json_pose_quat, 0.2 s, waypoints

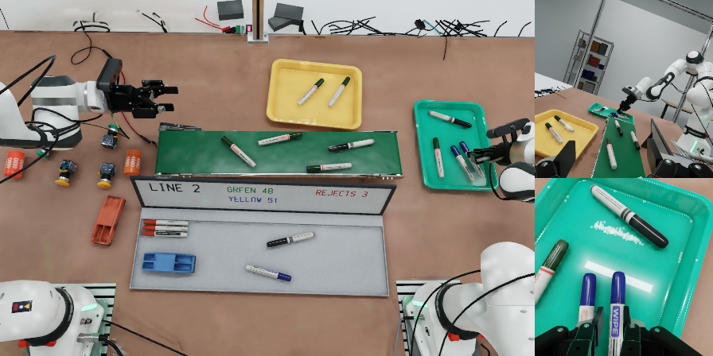R 478 -725 41, 42 17 -89, 35 -94 -1, 24. L 547 229 256, 0 -100 0, -94 0 35, 76. Camera 7 3 1092, 34 -3 -94, -1 -100 3
{"right": {"position": [0.478, -0.725, 0.041], "rotation": [0.046, -0.958, -0.172, -0.226], "gripper": 0.024}, "left": {"position": [0.547, 0.229, 0.256], "rotation": [0.582, 0.580, -0.403, 0.404], "gripper": 0.076}}

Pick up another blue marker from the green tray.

{"right": {"position": [0.468, -0.723, 0.051], "rotation": [0.026, -0.977, -0.167, -0.131], "gripper": 0.065}, "left": {"rotation": [0.582, 0.579, -0.406, 0.403]}}
